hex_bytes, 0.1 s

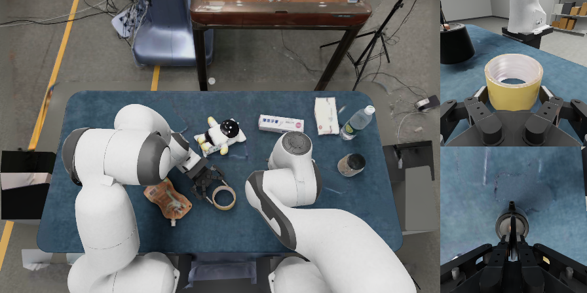R 178 940 260, 1 100 0, -25 1 -97, 7. L -16 1085 243, 67 42 -61, -67 0 -74, 79. Camera 1112, -1 93 38, 100 1 0

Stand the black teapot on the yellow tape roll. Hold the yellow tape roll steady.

7FB7FC782800800800FEE8008008008008008008BA
